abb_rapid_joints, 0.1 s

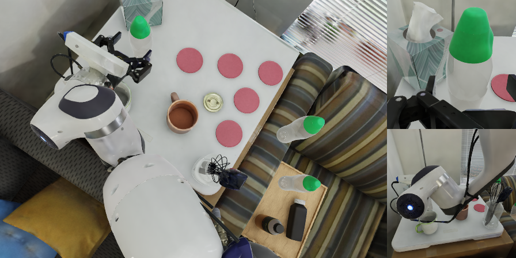R joints 25 63 6 -69 -97 125 -54, 807 264 161, 80 -47 -37, -50 -86 0, 87. Camera 456 216 852, 17 -15 -97, -2 -99 14
MoveAbsJ [25.1,63.3,6.1,-69.5,-96.7,124.8,-54.3], vmax, fine, tool0;
g_MoveTo 87.5;

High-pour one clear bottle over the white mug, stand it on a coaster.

MoveAbsJ [24.2,65.6,6.1,-66.2,-96.7,126.0,-55.7], vmax, fine, tool0;
g_MoveTo 87.8;
